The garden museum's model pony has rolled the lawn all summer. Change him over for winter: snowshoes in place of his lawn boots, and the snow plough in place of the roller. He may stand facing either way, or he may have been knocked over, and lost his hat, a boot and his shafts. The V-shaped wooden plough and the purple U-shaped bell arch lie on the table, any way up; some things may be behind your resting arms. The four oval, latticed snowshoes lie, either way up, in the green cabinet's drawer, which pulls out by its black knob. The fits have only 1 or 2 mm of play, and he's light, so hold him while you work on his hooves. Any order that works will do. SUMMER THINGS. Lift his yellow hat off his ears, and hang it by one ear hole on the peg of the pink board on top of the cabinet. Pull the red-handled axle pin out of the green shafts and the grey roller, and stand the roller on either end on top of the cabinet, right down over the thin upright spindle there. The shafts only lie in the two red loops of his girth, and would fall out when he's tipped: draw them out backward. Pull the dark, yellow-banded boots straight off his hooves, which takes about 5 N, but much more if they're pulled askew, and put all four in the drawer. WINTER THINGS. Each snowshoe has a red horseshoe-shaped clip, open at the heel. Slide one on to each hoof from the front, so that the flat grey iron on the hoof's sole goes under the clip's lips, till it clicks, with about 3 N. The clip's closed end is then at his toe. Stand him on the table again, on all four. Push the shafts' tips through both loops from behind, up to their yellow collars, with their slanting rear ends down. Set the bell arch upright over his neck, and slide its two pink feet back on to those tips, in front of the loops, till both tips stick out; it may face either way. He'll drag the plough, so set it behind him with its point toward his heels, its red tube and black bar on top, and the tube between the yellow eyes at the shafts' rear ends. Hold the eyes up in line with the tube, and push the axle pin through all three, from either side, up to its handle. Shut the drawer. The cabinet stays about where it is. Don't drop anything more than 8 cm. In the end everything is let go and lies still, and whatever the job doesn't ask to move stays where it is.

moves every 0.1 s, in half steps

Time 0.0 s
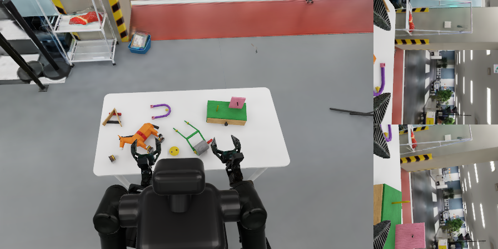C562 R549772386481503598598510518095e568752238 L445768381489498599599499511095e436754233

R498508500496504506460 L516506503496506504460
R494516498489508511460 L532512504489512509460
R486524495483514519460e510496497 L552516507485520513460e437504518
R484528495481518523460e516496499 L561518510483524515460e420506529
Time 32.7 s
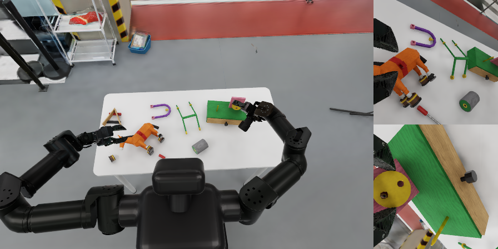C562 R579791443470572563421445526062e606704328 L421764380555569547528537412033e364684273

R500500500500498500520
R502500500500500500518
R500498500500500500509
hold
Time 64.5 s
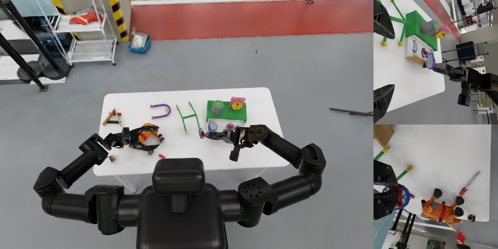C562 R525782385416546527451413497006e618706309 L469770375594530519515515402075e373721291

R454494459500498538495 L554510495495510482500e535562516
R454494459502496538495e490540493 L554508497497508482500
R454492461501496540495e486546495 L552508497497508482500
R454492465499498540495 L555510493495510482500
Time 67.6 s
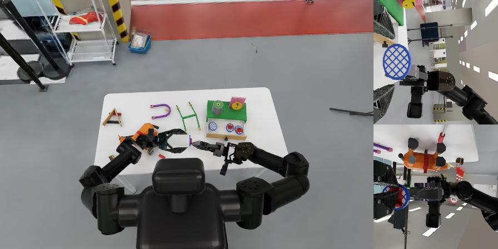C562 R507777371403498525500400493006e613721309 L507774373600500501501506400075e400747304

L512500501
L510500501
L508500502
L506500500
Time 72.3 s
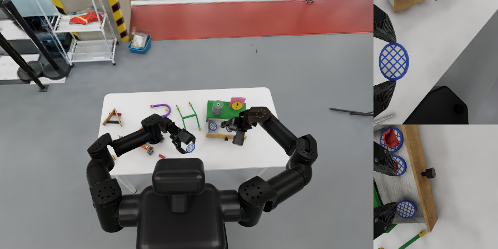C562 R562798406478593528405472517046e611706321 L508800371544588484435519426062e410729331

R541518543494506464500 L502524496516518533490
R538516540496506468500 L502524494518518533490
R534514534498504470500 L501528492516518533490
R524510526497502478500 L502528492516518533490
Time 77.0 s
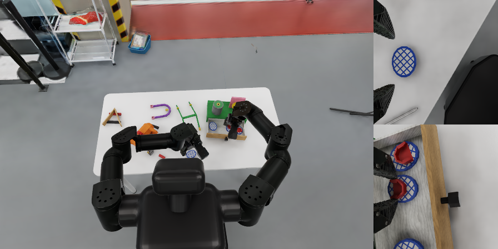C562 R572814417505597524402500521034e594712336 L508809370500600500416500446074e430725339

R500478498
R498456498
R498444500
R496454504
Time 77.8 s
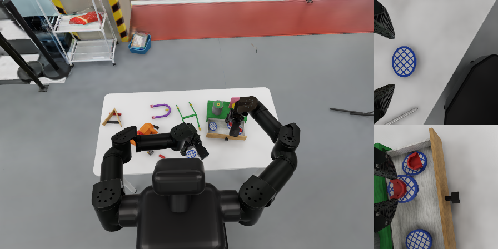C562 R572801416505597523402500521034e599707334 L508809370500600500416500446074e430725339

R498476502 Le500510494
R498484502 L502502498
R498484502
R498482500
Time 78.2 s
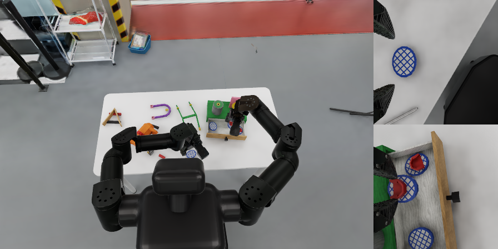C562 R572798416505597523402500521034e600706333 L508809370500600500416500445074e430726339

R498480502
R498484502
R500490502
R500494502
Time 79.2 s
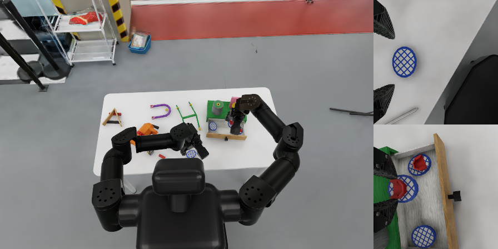C562 R571796416505597524402500521034e601705333 L508809370500600500416500446074e429727339

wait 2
L492494501496496494500
L484488501493492486500
L474482506487486477500
L472476504484484471500
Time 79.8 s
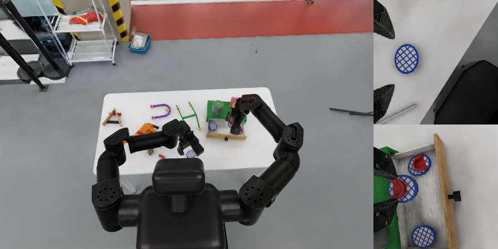C562 R571796416505597524402500521034e601705333 L505807371512599493420506440074e422727337

L473478508488486475500
L480482505489490481500
L486484499489492483500
L482484505491490483500
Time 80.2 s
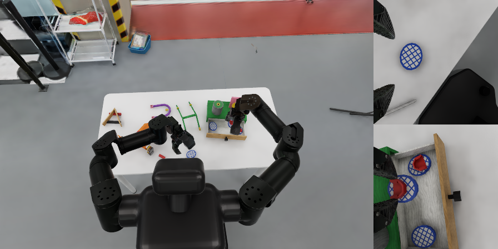C562 R571796416505597524402500521034e601705333 L500803371526596486426511434074e412728333

L482486505491490483500
L482486503491490483500
L482486505491490483500
L480486507491490485500
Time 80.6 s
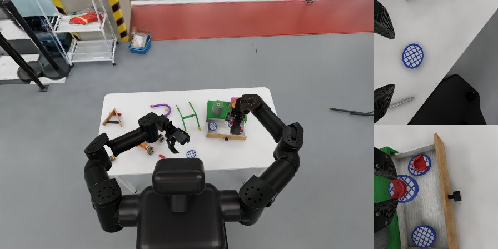C562 R572796416505597524402500521034e601705333 L497800372538591482432515428074e406728329

L482486505491490485500
L482486505491490483500
L480488505491490483500
L478488507491488485500
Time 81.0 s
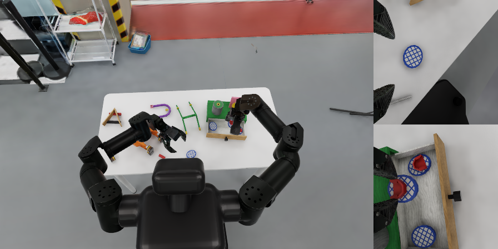C562 R571796416505597524402500521034e601705333 L494797372549584479439517423074e401729326

L480488507491488485500
L482486507491490483500
L480488505491490483500
L480488507491490485500
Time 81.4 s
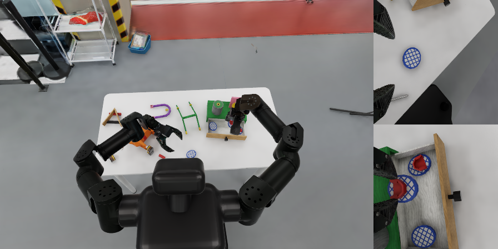C562 R571796416505597524402500521034e601705333 L491794373559577478445518419074e398729322

L480488505489490485500
L480486505489490483500
L478488505491490485500
L478490507491490485500
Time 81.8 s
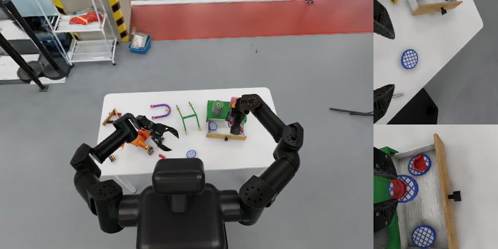C562 R571796416505597524402500521034e601705332 L487791374570567476453518414074e395730319

R482496495501500510490 L480488505491490483500
R465492490501500518490 L478490505489488485500
R447488481500500526490 L480488505489490485500
R433486478500500532490 L482486505491490485500
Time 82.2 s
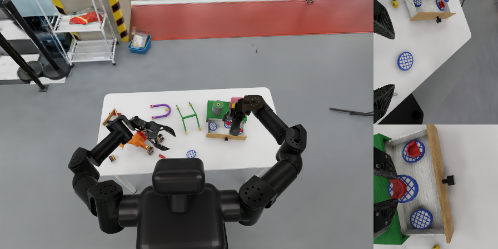C562 R563793413490597524403485521034e603705330 L484788374579557477461517409074e393731316

R459490483501500522490 L486494505495494492500
R459492483501500522490 L486494503495494492500
R441486480500500530490 L488488503493492488500
R451490483501500522490 L486494503495494492500
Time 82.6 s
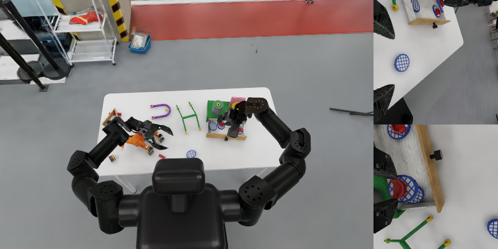C562 R553791410473593525408468521034e607706326 L481786375584550478466515407074e392732314

R453490483501500522490 L484494503495494492500
R437486478500500532490 L486488503493492488500
R453490481500500524490 L486494503493494490500
R453492481501500522490 L486494503493494490500
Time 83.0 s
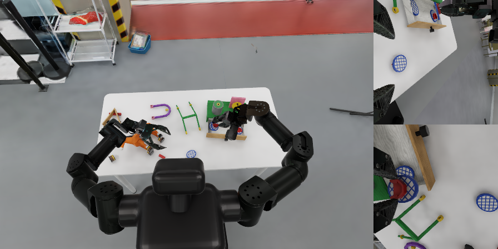C562 R544788407459588525414453521034e609707324 L479785375587544479471514405074e392733313

R437486478500500530490 L486490503493492488500
R451490481498498524490 L488494501495494492500
R453492481498500524490 L486494503495494492500
R439486480500500532490e503526482 L486488505493492488500
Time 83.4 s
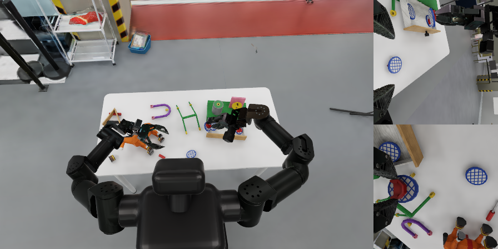C562 R531784403440576525427435521034e610709321 L476782376592535482476511403074e391734311

R453492479500500524490e503524484 L486494503493494492500
R453492479500500524490 L486494501493494492500
R439484478500500530490 L486488503493492488500
R451492479499498522490 L486494501495494490500
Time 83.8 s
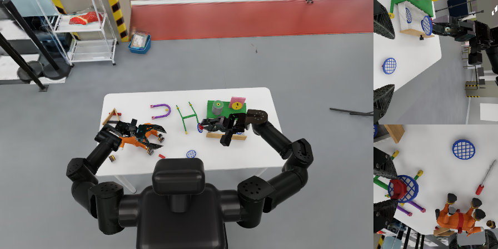C562 R522782400428565526439424520034e610713319 L474780376595528484481508402074e391735310

R449492479500498524490 L486494503495494490500
R437484478500500532490 L486488505493492488500
R451494477498500524490 L488492503493494492500
R449492479498500524490 L488494501493494492500
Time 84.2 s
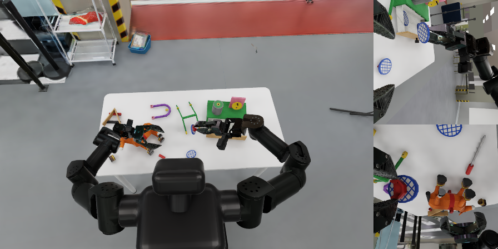C562 R511779396417549526455413520034e609717318 L472778377597519487486505401074e391737308

R437484480500500530490 L484488503493492488500
R447492479500498524490 L486494501495494492500
R449492479500498524490 L486494503495494492500
R441486478500500530490 L484488505493492488500e505514486
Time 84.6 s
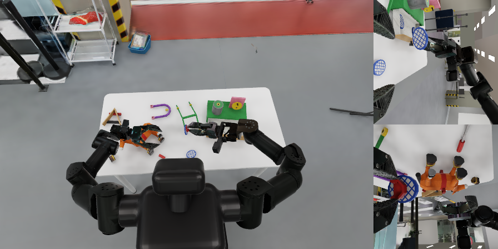C562 R500775393408531526473405519034e607722317 L469776377599511491491502400074e391738306

R449494479498500524490 L488494503493494490500
R451494479498500524490e476540494 L490492503493494490500
R441486480500500530490e468548496 L486488503493492488500
R449492479498498524490 L486494501493494492500
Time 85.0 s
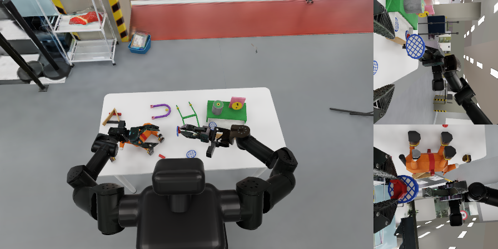C562 R490772389404515526490402519034e602729317 L467774378600503495495498400074e392740304

R451492481498500524490 L486496501493494492500
R451486485500500526490 L488490505493494490500
R447492477498498524490 L488494503493494490500
R459494483499500520490 L488490503493494490500
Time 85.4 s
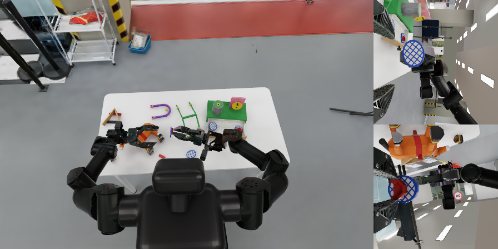C562 R480769386403496525508402519034e596736317 L464772379600495499499493400074e392741302

R467498486499500516490 L486490501493494488500
R473500488499500512490 L486492501493494490500
R479500491499500510490 L488494503495494492500
R481498491499500508490 L492494503494496494500
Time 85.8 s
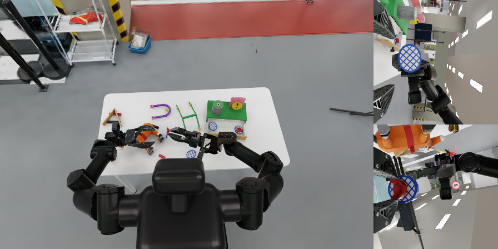C562 R475768384404488525517403519034e592739317 L462770379599488503502489401074e392742300

R486500493500500506490 L494496502496496496500
R486500493500500506490 L494496500496498496500
R486502493500500506490 L492494501496498494500
R485500491499498508490 L492494501496496494500
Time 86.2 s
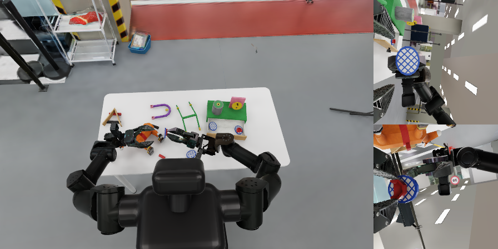C562 R472767383405483525522404519034e590741318 L460769379599485505503487401074e392742300

R486500493500500506490 L494498502496496496500
R492502496
R496502496
hold
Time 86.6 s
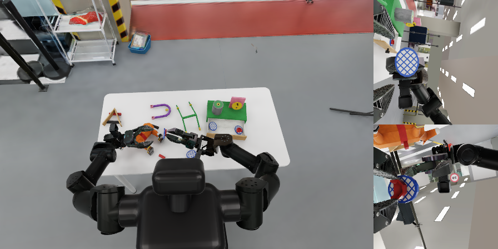C562 R471767383405482526523405519034e588741318 L460769379598484507504485401074e392743299

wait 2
L514496501
L528492502498502498500
L538492498
L538494498500502498500
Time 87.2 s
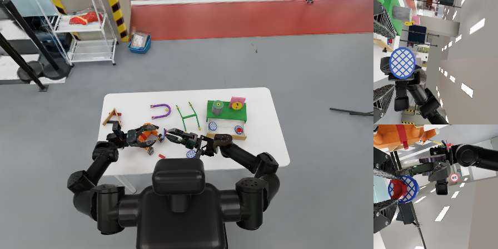C562 R471767382405482525523405519034e588742318 L465768380598483507504484401074e392743299

L532494498
L522496499
L518498499500502498500
L518498499
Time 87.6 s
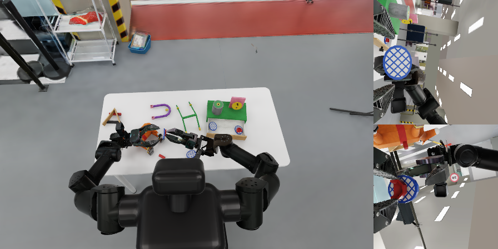C562 R471767382405482525523405519034e588742317 L468767380598482506504485401074e393744299

L518498499
L516498499
L514498499
L512500499
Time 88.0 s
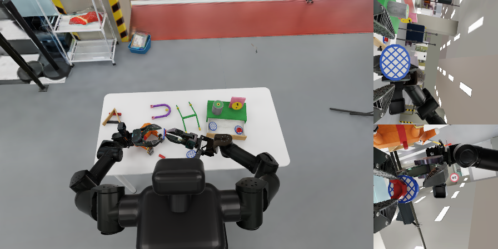C562 R471767382405482525523405519034e588742317 L471767380598481506503485401074e394744300

L512500499
L510500499
L506500498
L504500500500502500460
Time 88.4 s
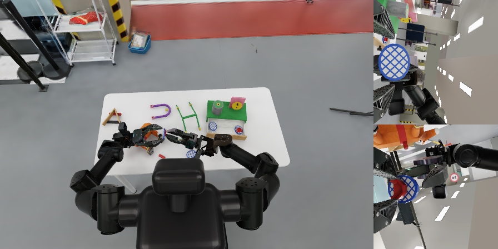C562 R471767382405482525523405519034e588742317 L472767380598481506503485401072e394744300

L504500500500502500460
L502500500500500500460
L500502500498500500460
L500502500498500500460
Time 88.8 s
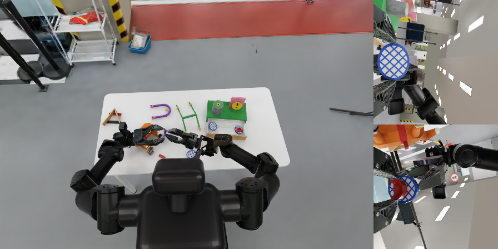C562 R471767382405482526523405519034e588742318 L473766380598481505503485401062e394744300

L500502500500500500460
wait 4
R500498500500498500514
R500498500500498500513
R498498500500500500512
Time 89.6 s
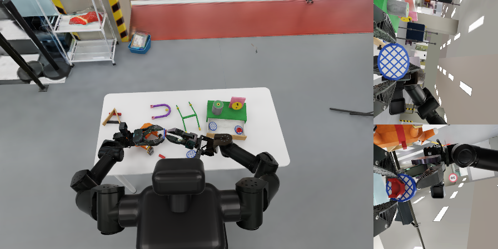C562 R471767382405482525523405519042e588741318 L473767380598481505503485401062e394744300

R502502504500502500506
R502502502
R504502504
hold
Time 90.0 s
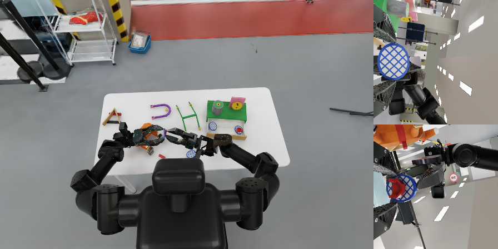C562 R471767382405482525523405519046e588741317 L473767380598481505503485401062e394744300

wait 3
R516502497
R531504492
R553512493496504494468
R566514496493506490468
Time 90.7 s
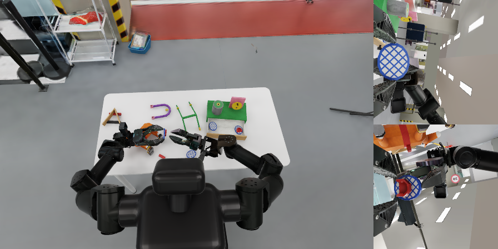C562 R479768381405484527521404520032e593739315 L473767380598481505503485401062e394744300

R548508499494504494474
R544510505491506489489 L510506499498498508490
R554514509485508483500 L520514497497496514490
R557514512487510483500 L523514491497498512490
